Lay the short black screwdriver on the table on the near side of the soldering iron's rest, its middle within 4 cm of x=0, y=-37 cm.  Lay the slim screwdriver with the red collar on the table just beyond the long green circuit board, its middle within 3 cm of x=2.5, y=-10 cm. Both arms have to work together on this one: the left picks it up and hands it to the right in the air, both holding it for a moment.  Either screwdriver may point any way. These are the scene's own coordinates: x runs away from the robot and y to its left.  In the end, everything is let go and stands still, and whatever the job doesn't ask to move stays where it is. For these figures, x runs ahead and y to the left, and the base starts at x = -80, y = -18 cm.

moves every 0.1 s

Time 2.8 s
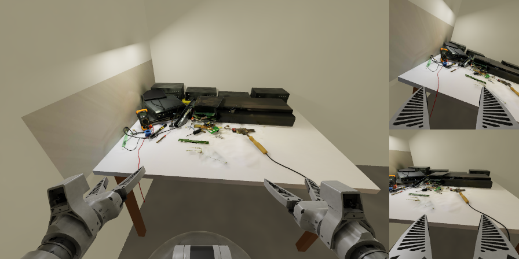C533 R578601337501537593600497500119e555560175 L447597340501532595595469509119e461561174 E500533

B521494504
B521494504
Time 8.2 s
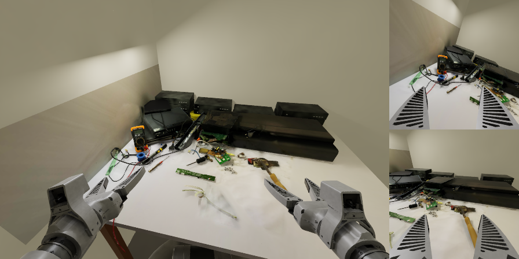C533 R578601337501537593600497500119e555560175 L447597340501532595595469509119e461561174 E500533

B521494504
B521494504
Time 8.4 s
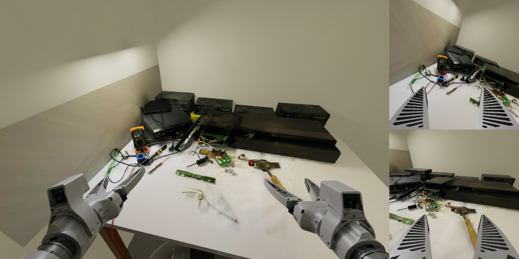C533 R578601337501537593600497500119e555560175 L447597340501532595595469509119e461561174 E500533

B521493505
B521493505
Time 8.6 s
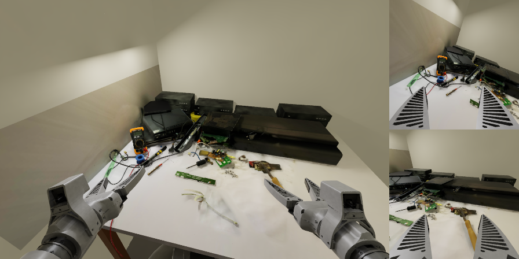C533 R578601337501537593600497500119e555560175 L447597340501532595595469509119e461561174 E500533

B521493505
B521494505
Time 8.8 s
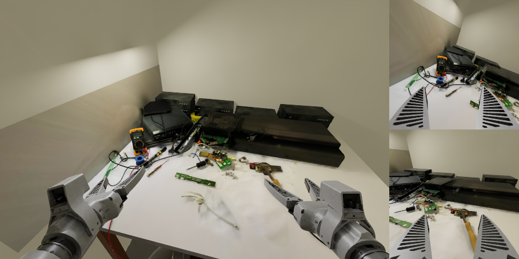C533 R578601337501537593600497500119e555560175 L447597340501532595595469509119e461561174 E500533

B521494505
B521494504
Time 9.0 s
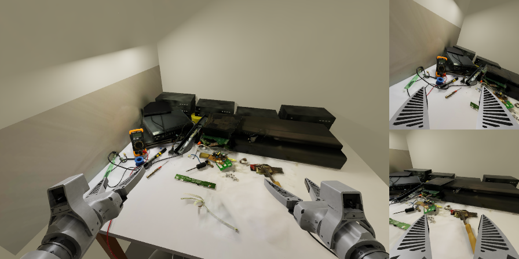C533 R578601337501537593600497500119e555560175 L447597340501532595595469509119e461561174 E500533

B521494504
B522494505
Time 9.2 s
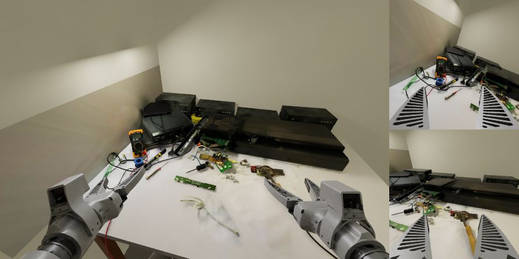C533 R578601337501537593600497500119e555560175 L447597340501532595595469509119e461561174 E500533

B522494505
B522494505
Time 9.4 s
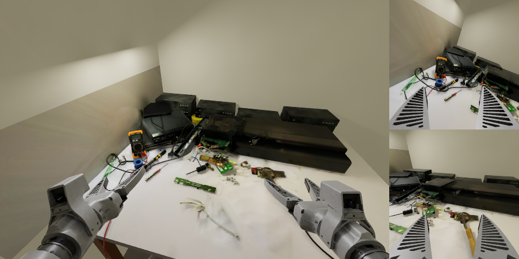C533 R578601337501537593600497500119e555560175 L447597340501532595595469509119e461561174 E500533

B516495503
B511496502
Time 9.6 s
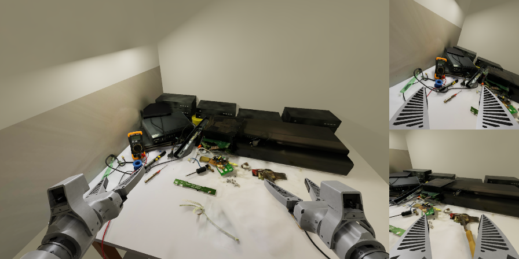C533 R578601337501537593600497500119e555560175 L447597340501532595595469509119e461561174 E500533

B507497501
hold
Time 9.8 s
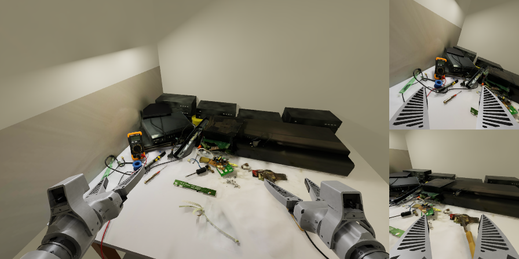C533 R578601337501537593600497500119e555560175 L447597340501532595595469509119e461561174 E500533

hold
hold
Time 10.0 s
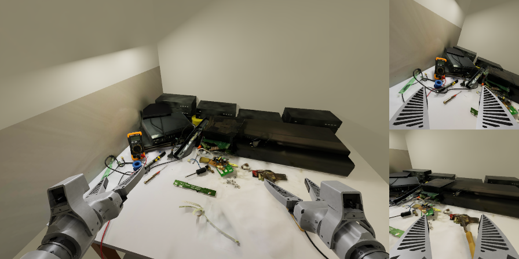C533 R578601337501537593600497500119e556561175 L447597340501532595595469509119e461561174 E500533

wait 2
R492502508498493496495 L499503503499502501494
R484504516495486493495 L499507506499505502494
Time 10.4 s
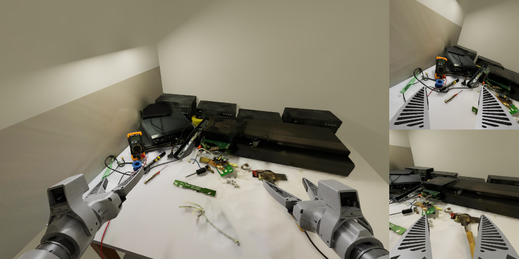C533 R576603339497540592600494506116e559565177 L446599340502534594595471508115e459563175 E500533

R479502521495483491491 L501507509499507503490e466515508
R477501523495483491494 L501508510499508503493e458514509
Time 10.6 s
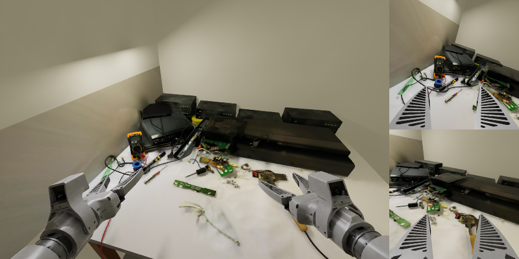C533 R572604342489544589598488518110e568574184 L446601342506535594596473504108e453566177 E500533

R478501523495482491491 L501509510499509504490
R478500523496482491494 L501509510499508504494
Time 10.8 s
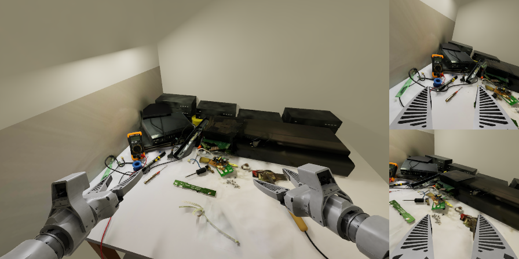C533 R568605347481549585594484530104e578583193 L445603344510536593597476499101e447568179 E500533

R479502523496482490490 L501509510499508503490
R480503522495482490493 L501509510498508503493e470512516
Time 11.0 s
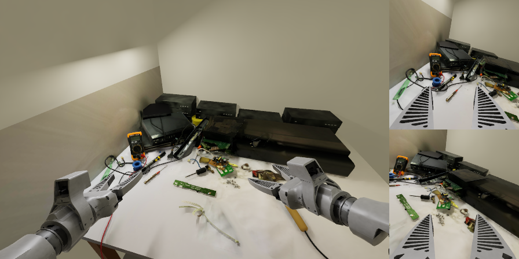C533 R563607350474553580588480543097e589588205 L445605345514537592597478494094e442571182 E500533

R481502523495483490491 L501509511498508503490e469510516
R482502523495483490494 L501509510499508504494
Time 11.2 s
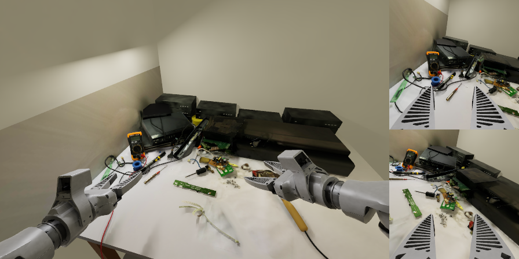C533 R559608354468559574581476554091e599590218 L445607347518539590597480489087e436573185 E500533

R481503522495482490491 L501509510499508504490
R483503523496483490494 L500510510498508504493
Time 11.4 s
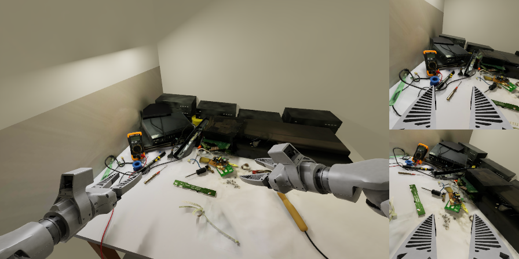C533 R554610358463564567572474565085e608589232 L445609349521541589597483485080e431574188 E500533

R484502523496483489491 L501509510498508503490
R484502523495483489494e537470568 L501509510499508503494
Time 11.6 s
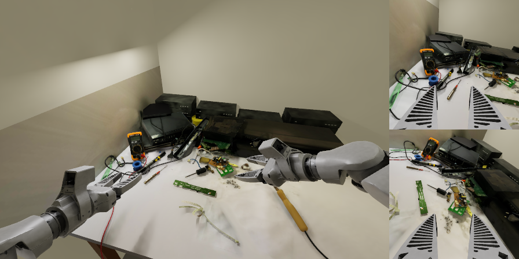C533 R549612361459569559561473574079e615585245 L445611351525543587597484480073e427576192 E500533

R486501525496483489490e532465566 L500509509499508503490
R489499527497484489493 L499509510499508504493
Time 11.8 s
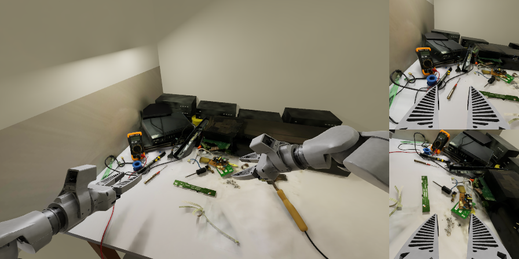C533 R546615364457575550550473583072e620578257 L445614353529544585596486474066e422576195 E500533

R486496527497483490491 L499509510499508504490
R486493529498483491494 L499510509498508504494
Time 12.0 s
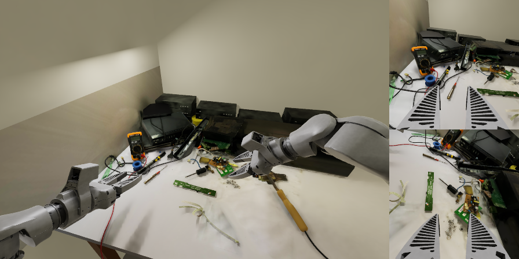C533 R542618366456580540537475590066e622573269 L445616355533545583594488469059e418576199 E500533

R486490532499484491491 L498510509498508505490
R484490532499484491494 L499510510499508505493
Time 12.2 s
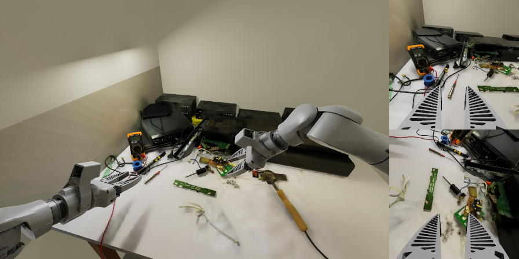C533 R539620370458585532525477594060e621568279 L445618356536548580593490464052e414576203 E500533

R480489532499483492491 L499510510499508504490
R477491530498483492494 L501510510499508504493
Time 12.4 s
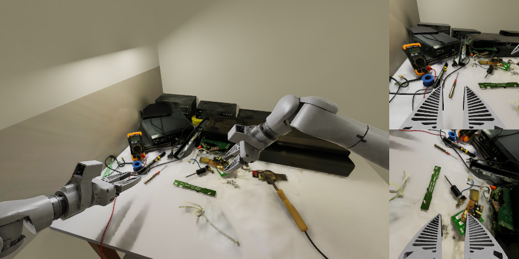C533 R536621374460588524512479597054e617564290 L445620358539550578591492460045e410575207 E500533

R476494526497483492490 L501510510498508504490
R474496524497482493493e472472548 L502509510498508504494
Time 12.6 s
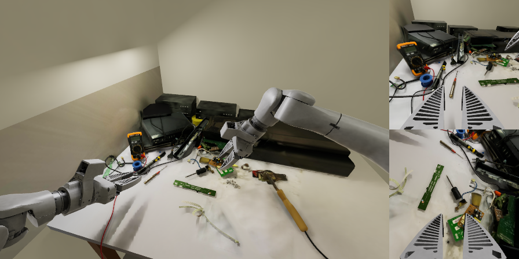C533 R531623377463592516499482598047e612561299 L445623360542552575589494455038e406574211 E500533

R474499521497482493500e469470545 L501510510499508504500
R476496524498482492500 L501510509499508504500
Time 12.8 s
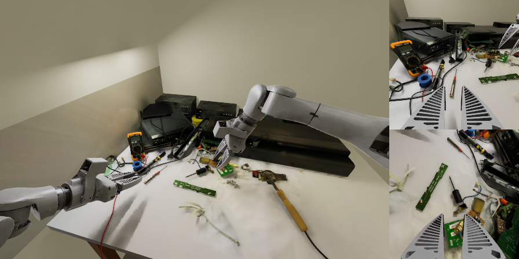C533 R527624381467594509486486598046e606556307 L445625362544554572587495450036e403573215 E500533

R482495515499489495500 L501505506500504503500
R482499509498490496500 L501504506500504503500
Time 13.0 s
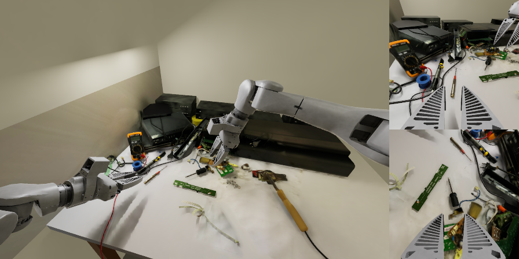C533 R524624383470595505479488597046e600553312 L446626363545555570585497448036e401573218 E500533

R484507505497489495500e473481521 L502506506499505502500
R482506506497488495500e472478521 L502505506499505502500
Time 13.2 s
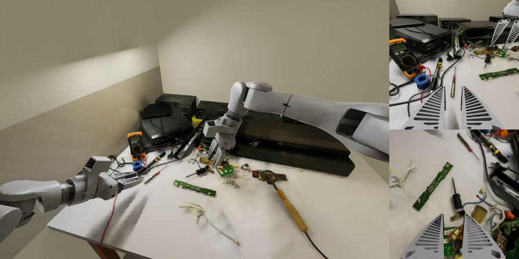C533 R522628383474597500471493596046e595550316 L446628364547556568584497445036e400572220 E500533

R488495510500493498500 L501502504500503502500
R489498505500494498500 L502501503500503502500
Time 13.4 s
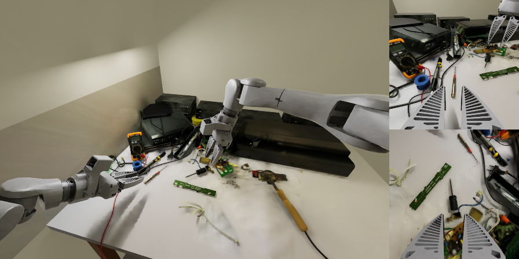C533 R520627385475597499468493594046e591548318 L446628364547557567583498444036e398572222 E500533

R491505498498493497500 L503503502500503501500
R491505498498493497500e485486509 L502502503500502501500
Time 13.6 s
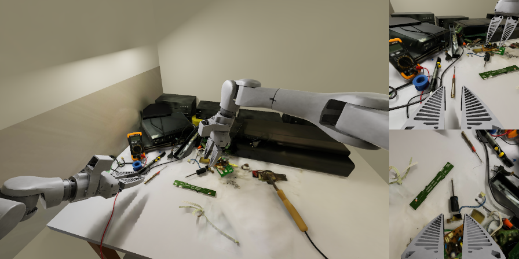C533 R519629384478597496463496593046e588546320 L446629365548557566582498442036e398571223 E500533

R491501500499495498500e489484508 L502502502500502501500
R492498505500496499500 L502502502
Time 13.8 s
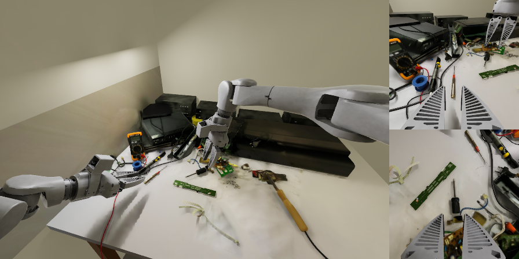C533 R518629385480598494461497592046e586544321 L447629365548558566581499442036e397571224 E500533

R492500502500495499500 L501502502500502501500
R493503498499495499500 L501502502500502501500
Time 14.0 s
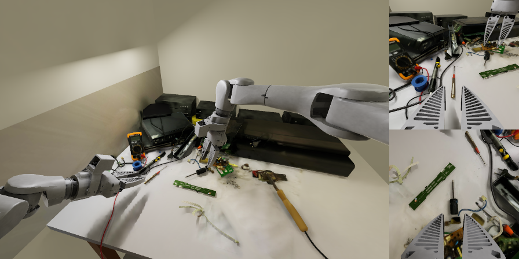C533 R516629385480598493459498591046e583543322 L447630366549558565581499441036e397571225 E500533

R494504498499495498500e489488505 L502502501500502501500
R497503499499497499500e493488504 L502501501
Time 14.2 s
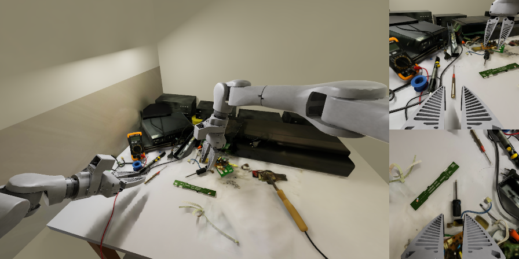C533 R516631384482598491456500590046e582542323 L447630366549558565580499440036e397571226 E500533

R495494505
R497497501
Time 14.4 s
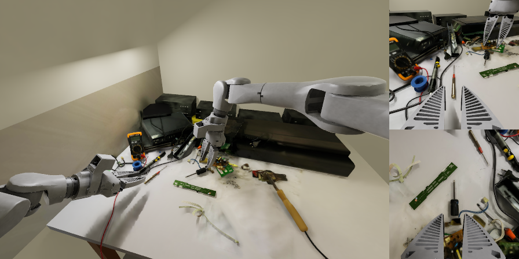C533 R516630385482598492456499590046e581540323 L447630366549558565580499440036e397571226 E500533

R497499499
R498500499
R498500499
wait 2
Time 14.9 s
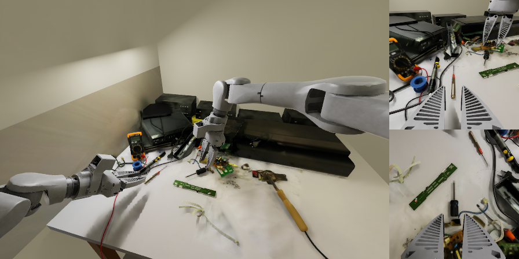C533 R515630385482598492456499590046e581540323 L447630366549558565580499440036e397571226 E500533

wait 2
R496504498 L502503503
R493508497 L505507507
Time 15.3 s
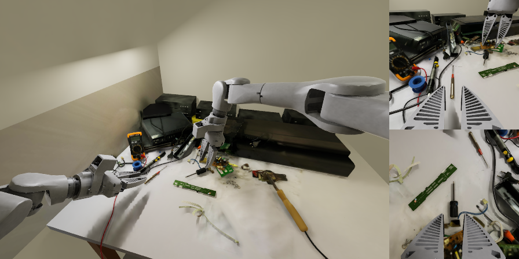C533 R514631385481598492455499589046e581541323 L448631366550558564579499439036e397571227 E500533

R490514495500500499494 L506511511500500501494
R489518494500500499494e492498502 L505513514500500501494
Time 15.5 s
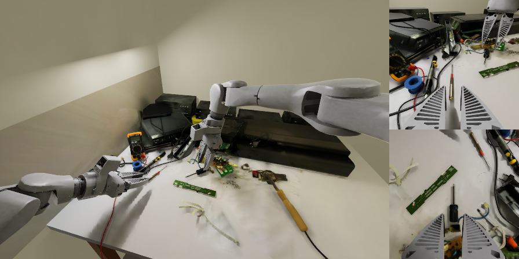C533 R512634383482598492455499589041e580541323 L450634368550559563579499439032e397572230 E500533

R491519495e493497502 L503514513
R492512501 L502514511
